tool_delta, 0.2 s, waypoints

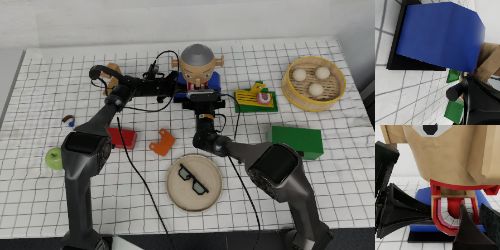R 33 735 494, -1 23 97, 100 -1 1, 22. L -37 757 520, 78 52 34, 47 -85 22, 0. Camera 857, -3 90 44, 100 3 0

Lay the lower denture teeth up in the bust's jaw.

R508500480498502502501 L500500500501501500500
